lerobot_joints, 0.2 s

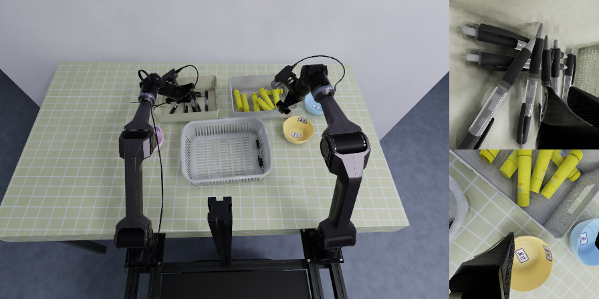R joints 6 121 -108 3 65 -39, 488 -222 136, 32 4 -95, 67 -72 19, 99. L joints -2 146 -135 -38 61 -1, 591 175 40, 35 -50 -79, 10 -82 57, 21. Camera -138 14 894, 48 2 -87, 0 -100 -2
{"right_j1.pos": 5.6, "right_j2.pos": 120.9, "right_j3.pos": -107.7, "right_j4.pos": 3.5, "right_j5.pos": 64.9, "right_j6.pos": -38.8, "right_grip.pos": 99, "left_j1.pos": -1.9, "left_j2.pos": 146.2, "left_j3.pos": -135.4, "left_j4.pos": -38.3, "left_j5.pos": 61.3, "left_j6.pos": -1.0, "left_grip.pos": 21}

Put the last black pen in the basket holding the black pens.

{"right_j1.pos": 5.6, "right_j2.pos": 120.9, "right_j3.pos": -107.7, "right_j4.pos": 3.5, "right_j5.pos": 64.9, "right_j6.pos": -38.8, "right_grip.pos": 100, "left_j1.pos": -1.7, "left_j2.pos": 145.0, "left_j3.pos": -135.4, "left_j4.pos": -38.1, "left_j5.pos": 62.1, "left_j6.pos": -1.8, "left_grip.pos": 22}
